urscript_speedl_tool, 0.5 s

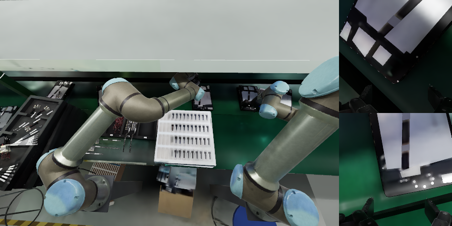R 547 869 463, 0 99 13, 95 4 -32, 82. L 145 871 704, 15 95 26, -77 28 -57, 87. Camera 907, -3 89 46, 100 3 0

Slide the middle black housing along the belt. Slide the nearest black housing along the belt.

speedl(in_tool([0.006, 0.035, -0.020, 0.08, 0.14, 0.15]), a=5) # right
rq_move(15) # right
speedl(in_tool([-0.089, 0.142, -0.026, 0.00, -0.23, -0.20]), a=5) # left
rq_move(1) # left
